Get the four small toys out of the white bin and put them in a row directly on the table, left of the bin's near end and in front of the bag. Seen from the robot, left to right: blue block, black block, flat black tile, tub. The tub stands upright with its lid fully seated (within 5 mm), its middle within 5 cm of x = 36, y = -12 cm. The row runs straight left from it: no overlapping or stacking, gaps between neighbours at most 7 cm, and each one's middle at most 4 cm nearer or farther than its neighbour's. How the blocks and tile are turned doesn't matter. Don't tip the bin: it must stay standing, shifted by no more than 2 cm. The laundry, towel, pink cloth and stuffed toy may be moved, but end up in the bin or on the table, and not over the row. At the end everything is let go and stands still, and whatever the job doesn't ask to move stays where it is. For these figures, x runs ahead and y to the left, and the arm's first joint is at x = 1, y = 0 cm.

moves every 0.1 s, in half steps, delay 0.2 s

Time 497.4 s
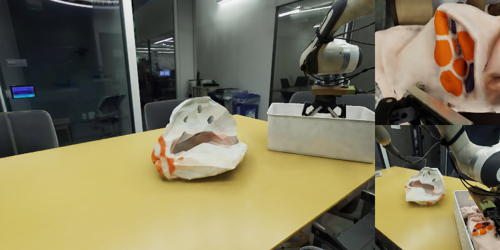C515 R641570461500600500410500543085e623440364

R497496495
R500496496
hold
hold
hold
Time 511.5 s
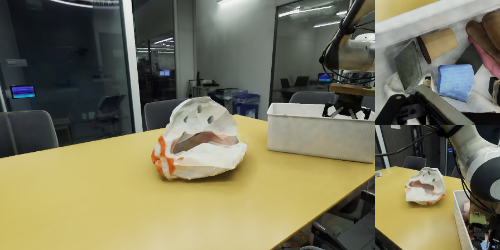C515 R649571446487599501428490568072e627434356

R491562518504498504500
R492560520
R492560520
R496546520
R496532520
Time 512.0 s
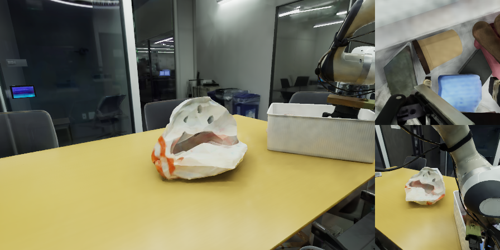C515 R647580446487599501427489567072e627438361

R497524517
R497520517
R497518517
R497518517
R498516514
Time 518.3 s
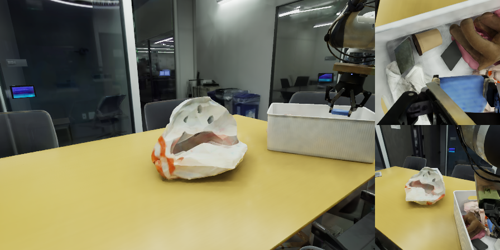C515 R647549448483599503426485565053e628429345

R384454411498504492490
R369488396498504492490
R366504388498504492490
R367508390502506490490
R369508396504506491490
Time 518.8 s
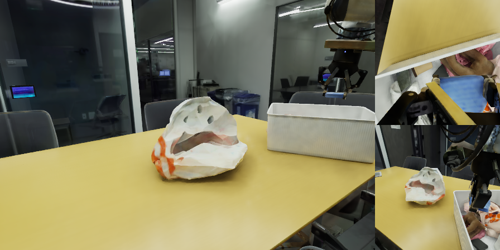C515 R629534435485599501425488565053e627422326

R371506399506506490490
R372506401509506491490
R375506402509506491490
R376506404509506491490
R376516405509506491490
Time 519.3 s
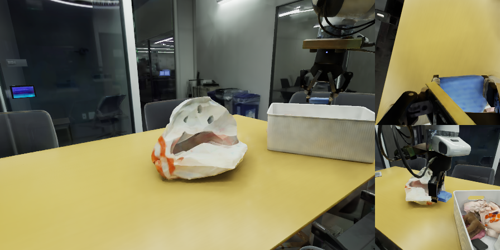C515 R604535415489599498425493566053e626421309

R376526408508506494490
R376546412508506494490
R377564416507506496490
R383586422505506497490
R388600429504506498490
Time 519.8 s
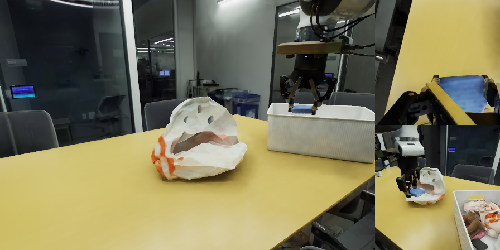C515 R581540395495600499424497565053e626422298

R391614434504508498490
R391624438502508499490
R388628438500508500490
R387630436498506501490
R392622440497506499490
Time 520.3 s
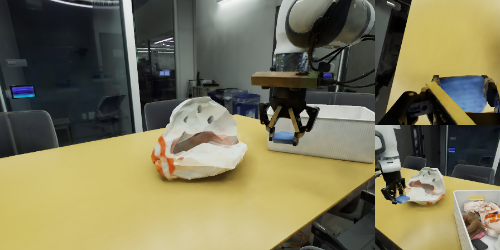C515 R563557380499600501424498565053e620421305

R396616445
R410598458
R418586470497504504490
R436574483497504504490
R446566491498506505490
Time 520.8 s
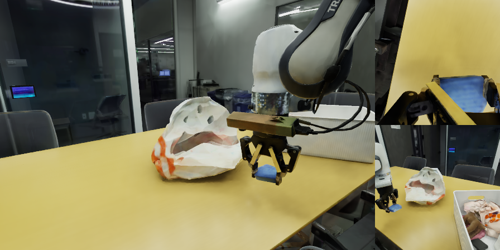C515 R550576369502600501425501566053e608423323

R457562499498506505490
R464558500498504505490
R467544501498504505490
R469530500501504506490
R469518500501504506490
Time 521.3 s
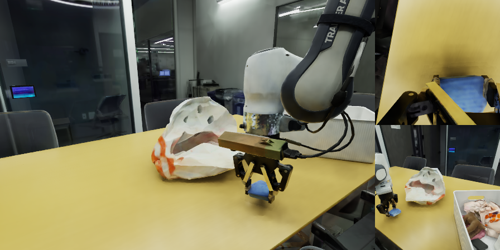C515 R546586367503600500425502566053e601427335

R469510500501504506490
R470506499501502506490
R470506499501502506490
R476508496
R485508496
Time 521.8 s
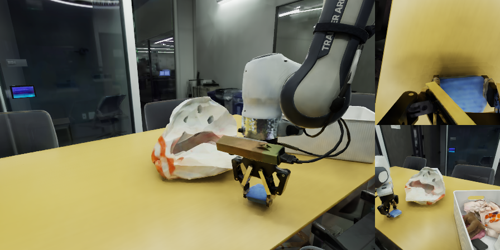C515 R545588368502600500426501567053e599429338

R493506499
hold
hold
hold
hold
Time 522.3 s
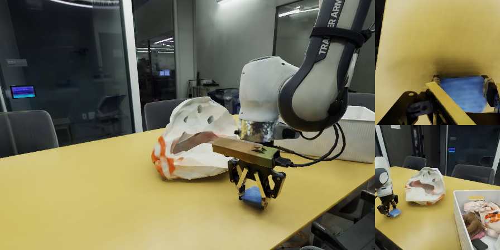C515 R542590367500600499426500567053e598430340

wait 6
R502496499502500499518
R502496499502500499518
R502496499502500499518
R502496499500502500511
R501472497
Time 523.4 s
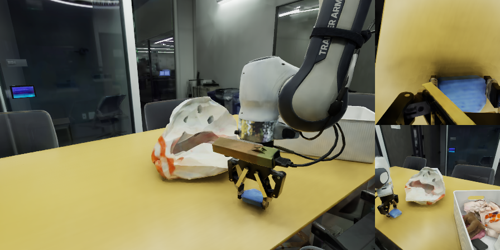C515 R542590368500600500426500567064e598430340

R501448497
R516408505497500499500
R537376515496494497500
R571366538494490496500
R598366554494486496500
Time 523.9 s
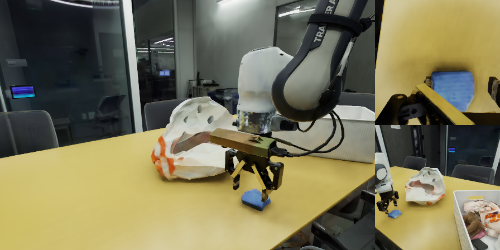C515 R540583369498600499427499569071e601427334

R614374562492486497500
R617382564489486501500
R614388562487486502500
R607392562484484504500
R602398565484484504500
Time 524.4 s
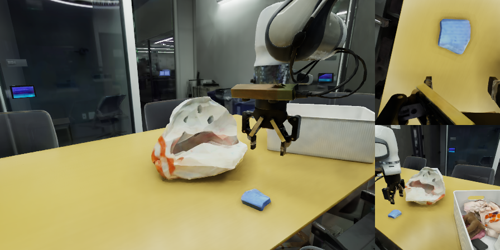C515 R556559382501600497424502564071e615421313

R601404572482484504500
R607422580481482503500
R614438588481482503500
R619462595482482500500
R622480600480482501500
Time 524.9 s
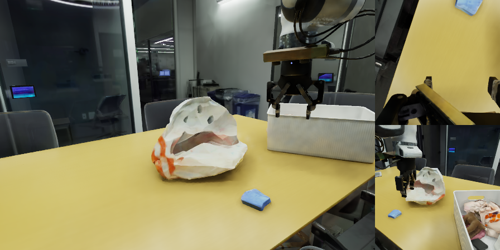C515 R577541396499600491419505559071e622421305

R622496605480482501500
R620506610479482502500
R621510612479482502500
R620510614479482502500
R620510614479482502500
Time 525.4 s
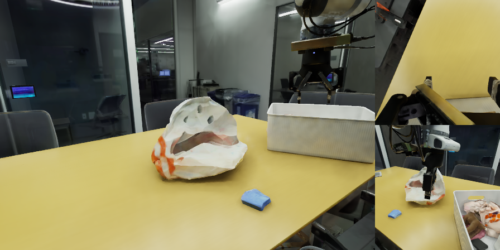C515 R602535413500599486415508552071e623421316

R621510616479482502500
R624510617479482502500
R624512617479480504500
R621536607479480504500
R616562598479480504500
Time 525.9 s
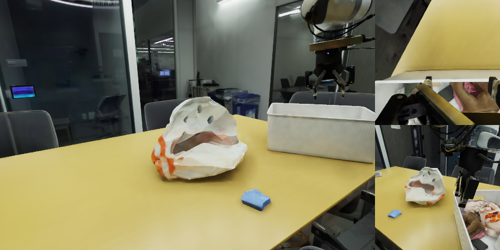C515 R626535432502598479412511546071e624425336

R585604558481484503500
R555636524486488503500
R526640498488492504500
R510630488495492503500
R504602485497492504500
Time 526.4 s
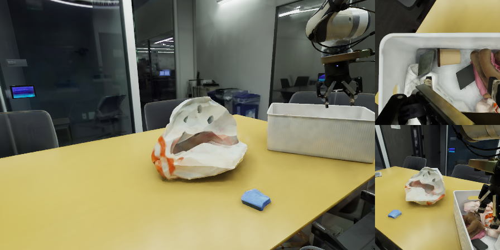C515 R644547443503596471409515539071e626433354

R503578483498494505500
R503548487500494504500
R504528494500494504500
R503518496500494504500
R502514499500494504500
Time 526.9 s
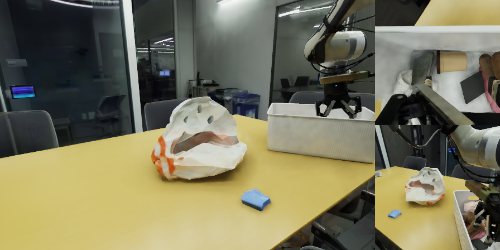C515 R644563441504595469409516538071e626437360

R502514499500494504500
R504514498500494504500
R503514496500496504500
R501512497
R498508501
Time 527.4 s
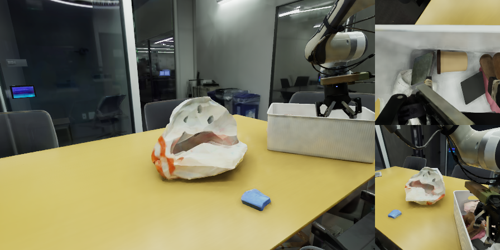C515 R645563441504595470408515537071e626437360

R495504503
R493502504
R493500504
R495498503
R497498504
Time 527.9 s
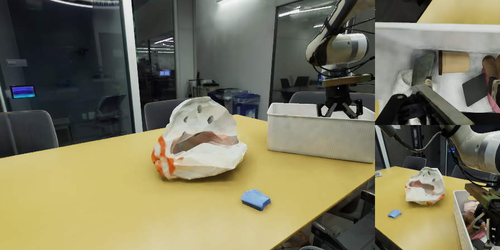C515 R645565440503595470408515536071e627437360

hold
hold
hold
hold
hold
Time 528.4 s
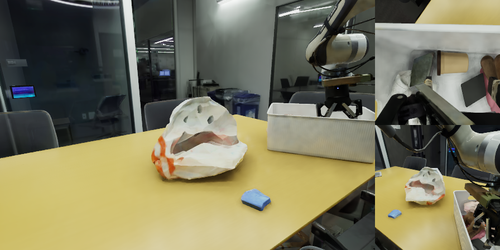C515 R645565440503595470408514536071e627437360

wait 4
R498522492
R500542487
R499560480
R502570477
R501562475
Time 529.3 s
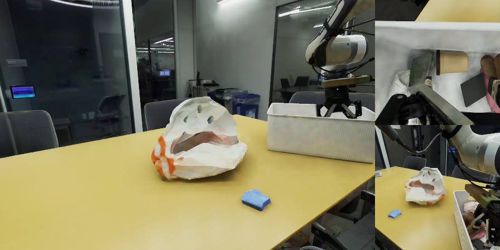C515 R645567440502595470408514536071e627438361

R500550478
R502538481
R500532482
R500530482
R500530482
